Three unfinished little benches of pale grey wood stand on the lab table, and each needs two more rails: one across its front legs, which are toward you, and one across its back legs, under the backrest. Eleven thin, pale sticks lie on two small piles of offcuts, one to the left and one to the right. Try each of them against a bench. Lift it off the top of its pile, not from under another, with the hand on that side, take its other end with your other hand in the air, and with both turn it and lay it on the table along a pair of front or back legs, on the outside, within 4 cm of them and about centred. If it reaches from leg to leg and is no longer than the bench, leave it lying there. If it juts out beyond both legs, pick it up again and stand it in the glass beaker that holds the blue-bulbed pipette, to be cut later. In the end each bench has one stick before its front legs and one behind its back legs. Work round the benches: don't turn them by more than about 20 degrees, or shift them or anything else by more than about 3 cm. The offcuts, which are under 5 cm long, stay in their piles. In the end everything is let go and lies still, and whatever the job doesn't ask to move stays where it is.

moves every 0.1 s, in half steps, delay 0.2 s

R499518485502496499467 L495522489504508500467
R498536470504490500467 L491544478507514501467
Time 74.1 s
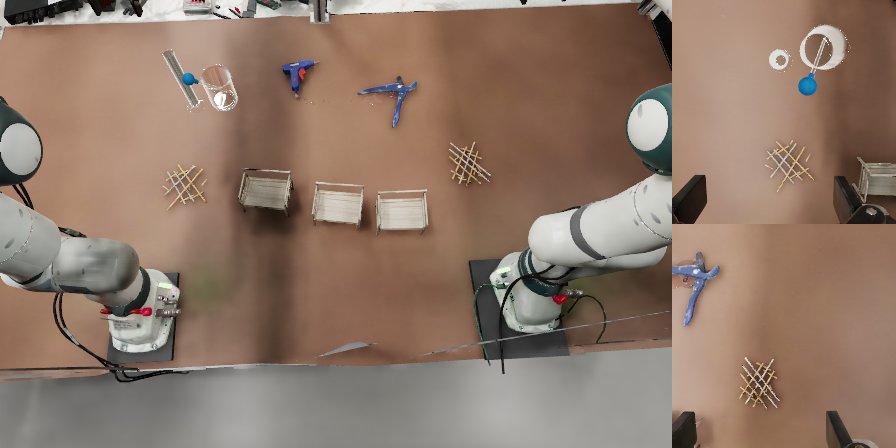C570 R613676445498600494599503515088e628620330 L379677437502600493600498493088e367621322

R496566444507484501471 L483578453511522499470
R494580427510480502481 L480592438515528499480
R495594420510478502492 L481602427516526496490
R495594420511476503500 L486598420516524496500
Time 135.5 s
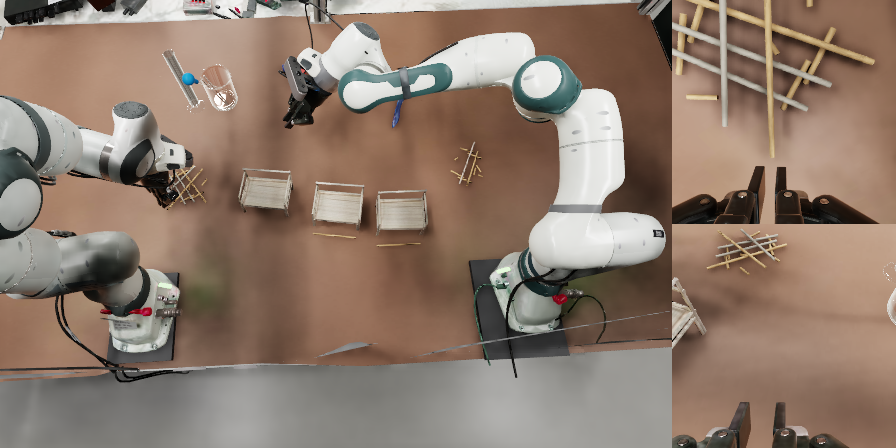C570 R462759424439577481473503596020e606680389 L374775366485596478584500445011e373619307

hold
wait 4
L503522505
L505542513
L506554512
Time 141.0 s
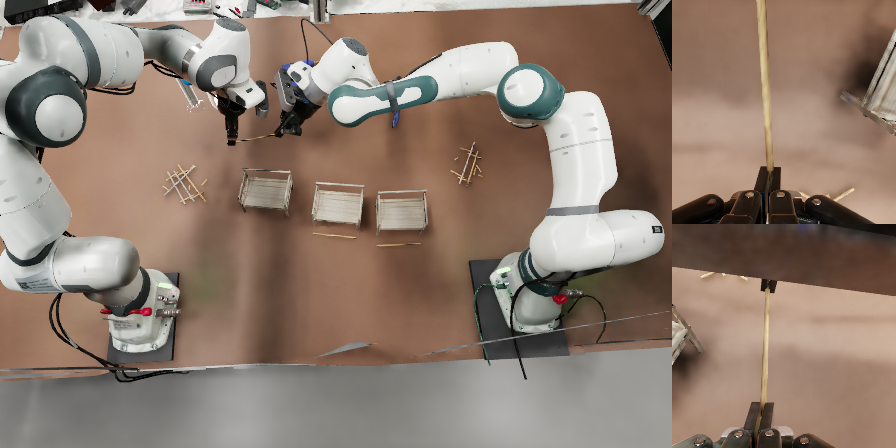C570 R458769411438576480489516598004e602681388 L424769407478591464510465407003e376639355

R547558411475536499496 L544558455471534501497
R526556433485522501496 L524556459483522502497
R510552454495510503496 L510552466492510502497
R498532479 L495534482
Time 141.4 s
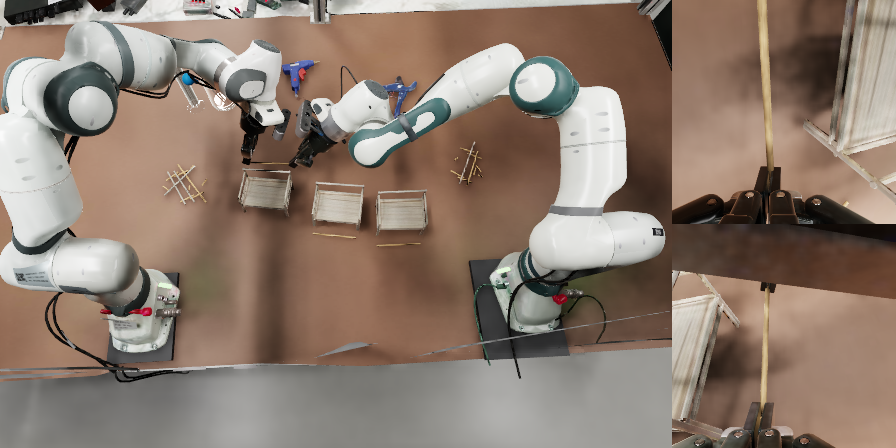C570 R466780394435573482509531595004e605677387 L432780397470584454491450414003e380648363

R496520488 L495520491
R502506499 L500508500
hold
hold
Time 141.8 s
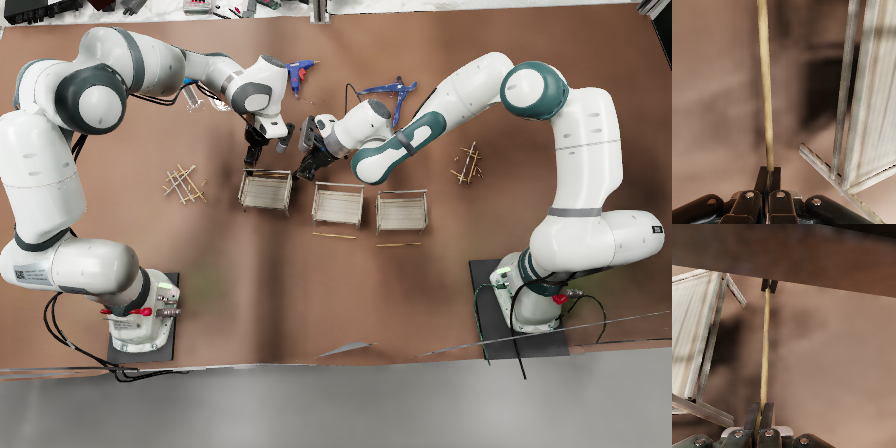C570 R466784391434573483510531594004e602678387 L432784395470584454490449414003e382651365

hold
R503502501502502499514 L499500503501500502514
R501500502502502499508 L499500503501500502508
R503492505500500500506 L500486509500500500507
R500484509 L502474517
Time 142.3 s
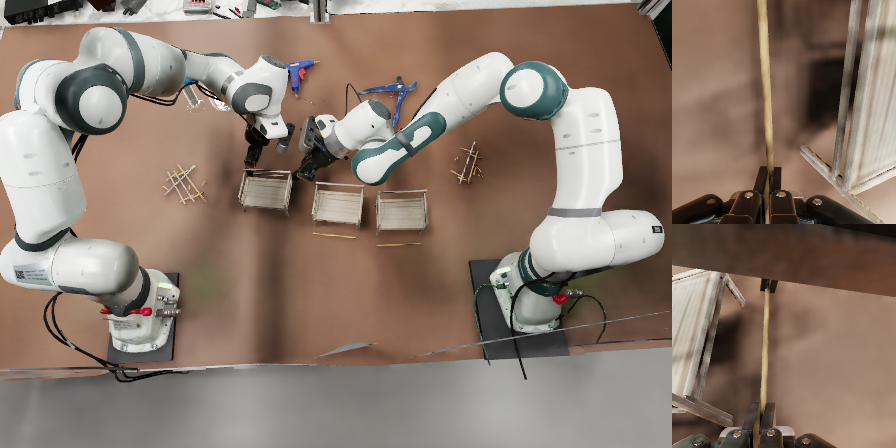C570 R466785391434573484511531595015e603678387 L431784395469584455490450414013e381650365

R506472517 L500446522508494489500
R508460521 L497430521514490479500
R516440519502500499500 L486436503525484460505
R527428518 L484458486530482449505
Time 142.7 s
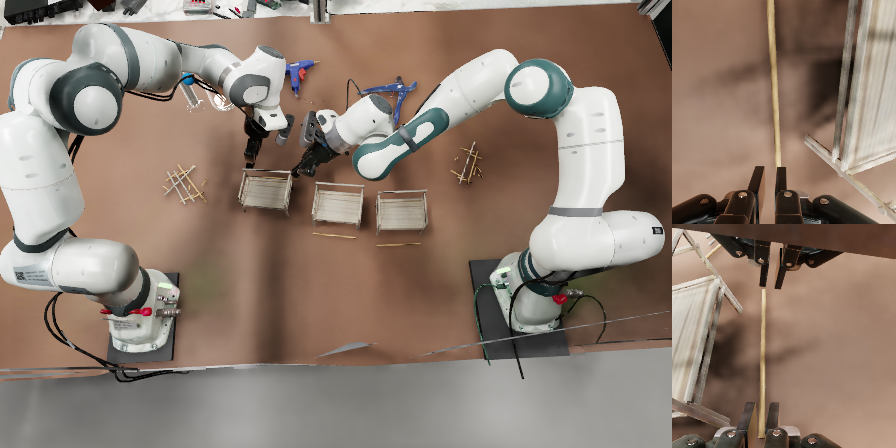C570 R467779395433573483510531595011e606675387 L432775400477588459490456411011e378644359

R532430506501500497500 L482498473532484448500
R532438502502498499500 L485518479530488453500
R525454496 L498536483527492455500
R519466497502500499500 L491542487523494457500
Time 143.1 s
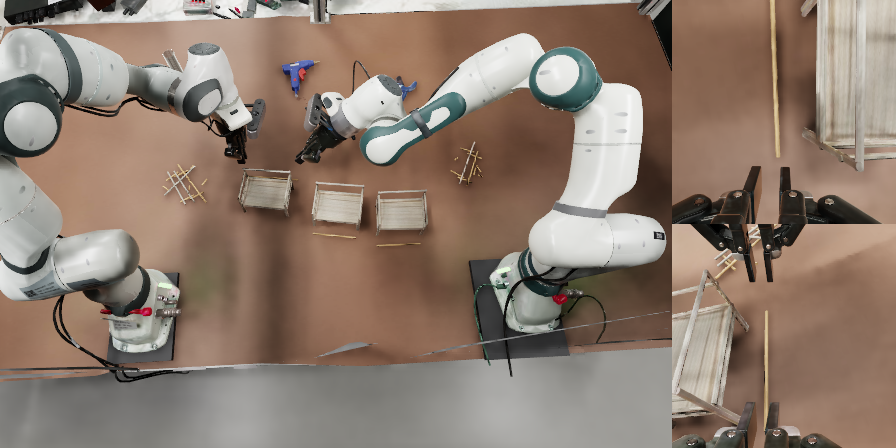C570 R472765398434573485510529595011e612666386 L429772398514597479489480403016e367630343

R511486499 L492538488519496463500
R503496496 L499534494518498469500
R499502498 L503516496512500483500
L502502499504500494500
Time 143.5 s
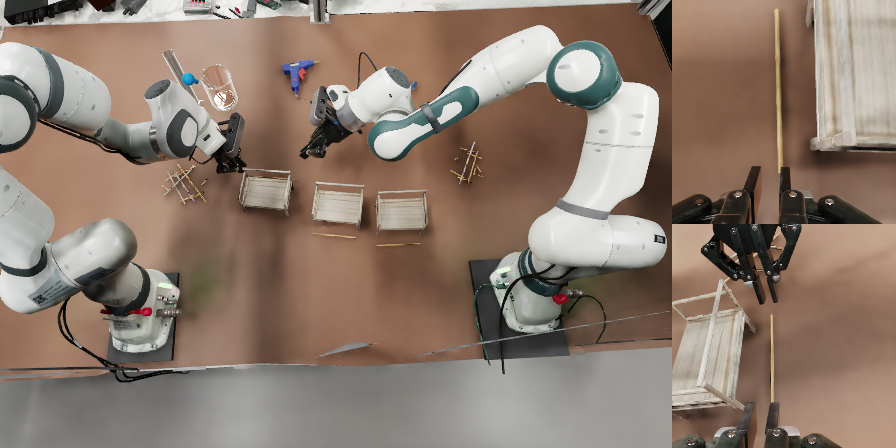C570 R475761397434574485510528595011e616662384 L427781396541591495489499401016e357631344

L503492501
L502496499
hold
hold
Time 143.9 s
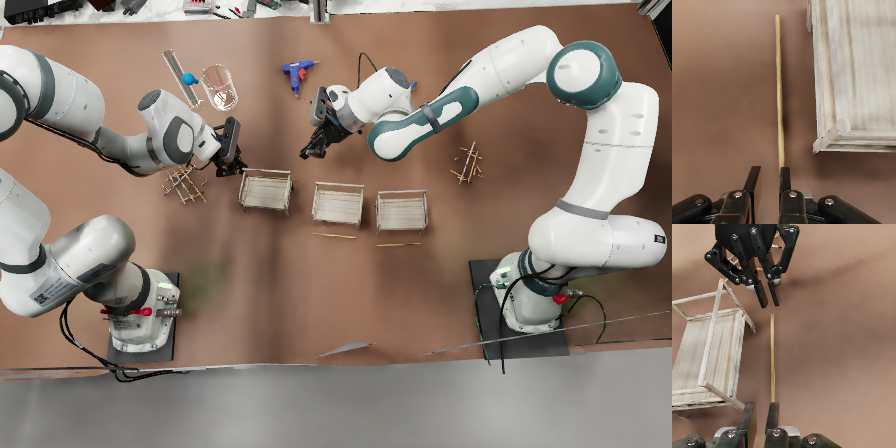C570 R475761397434574485510528595011e616662384 L428780396542590495489500401016e353633347

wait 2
L509510495500496500500
L520522487500494500500
L525528487
L517526494500496500500
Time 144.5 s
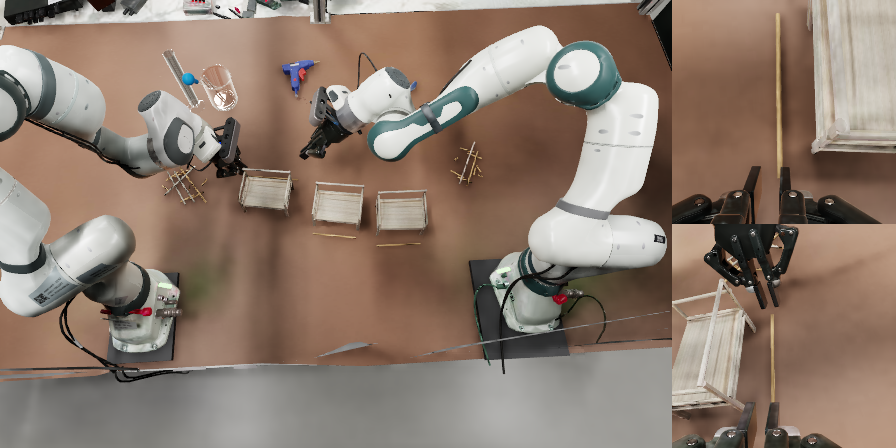C570 R474761397434574485510528595011e616662384 L429782394542590496491500400016e353634348

L505516502
L505510502
L505504502
hold
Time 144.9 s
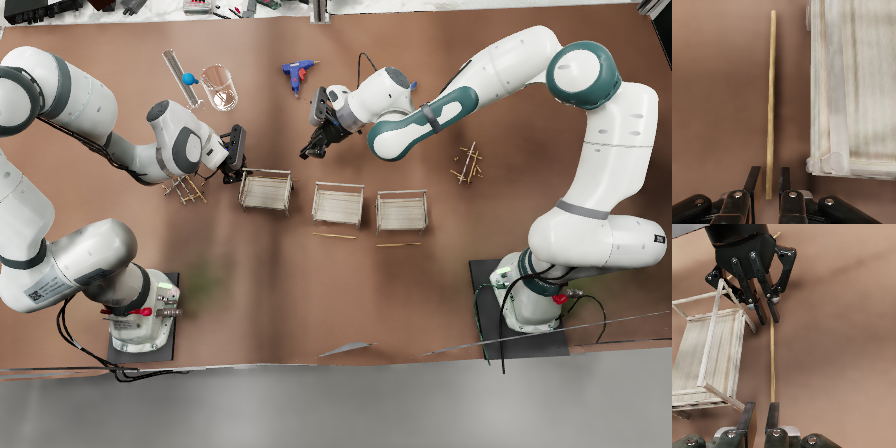C570 R474761397434574485510528595011e616662384 L432786393542591497493500400016e355637352

L503500501500500500484
L503500501500500500484
L503492501500500500487
L500484500
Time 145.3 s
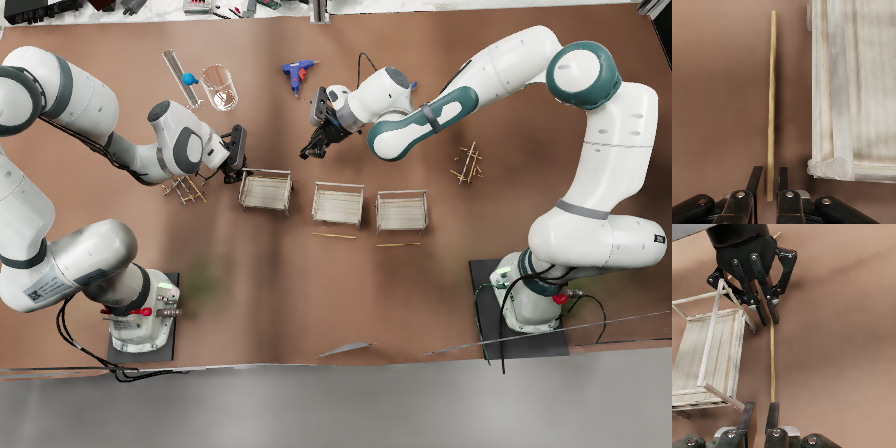C570 R474761397434574485510528595011e616662384 L432786394542591497493500400003e355636352

L500476500
L498474496
L500474496
L498474496
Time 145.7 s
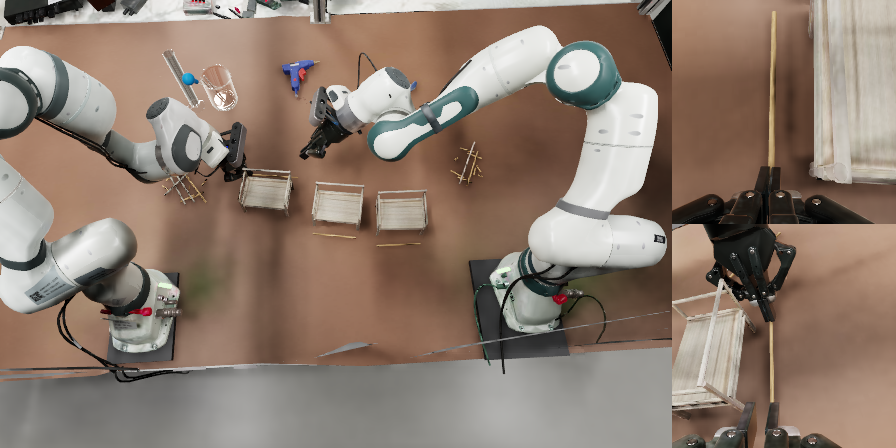C570 R474761397434574485510528595011e616662384 L432782394542591497493500400003e355634349

L496474497
L498474496
L500476496
L498476496
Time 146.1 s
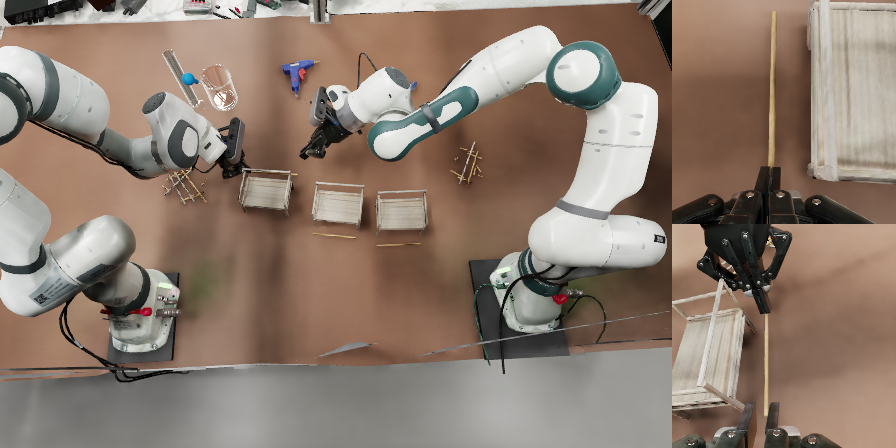C570 R474761397434574485510528595011e616662384 L432777394542590497493500400003e354631344

L497476499
L497474499499502503497
L496468505500504504497
L497462511499504507497
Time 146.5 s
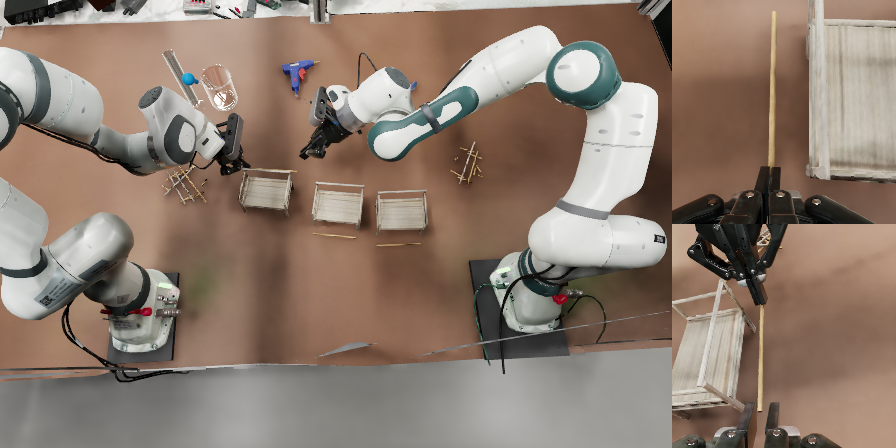C570 R474761397434574485510528595011e616662384 L432772395542591497492500400003e356627338

L483450538501512520497
L475438562504522529497
L468426586507528541497
L464428592507532544497
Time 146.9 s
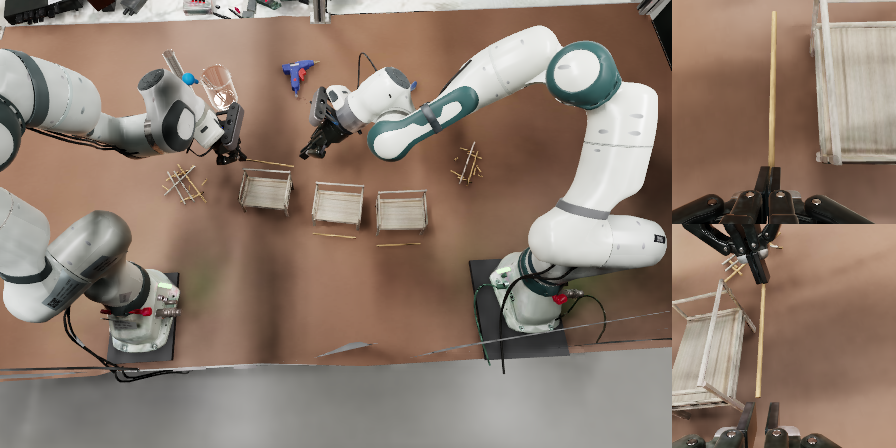C570 R474761397434574485510528595011e616662384 L428760405526596496479502402003e363624332

L459432600509532545497
L461432603513532543497
L463430600519532542497
L464428597521530541497
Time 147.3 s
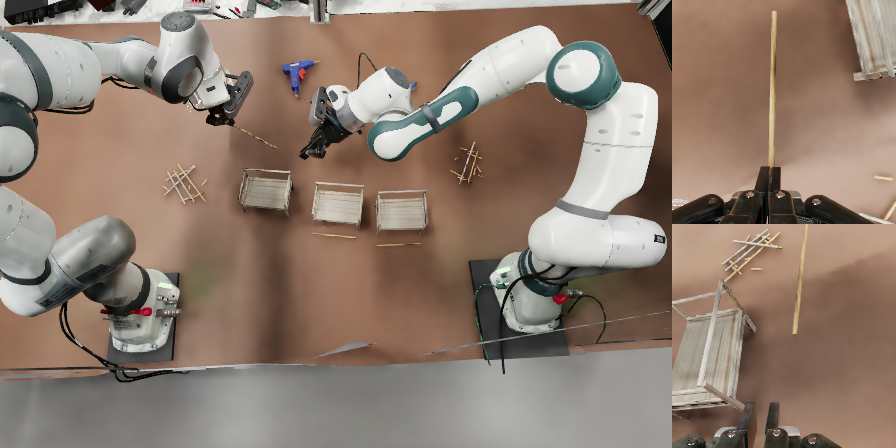C570 R474761397434574485510528595011e616662384 L421747423498600502458501409003e367624332

L463428600523530540497
L463430604524532537497
L465430603529532535497
L462428602531532534497
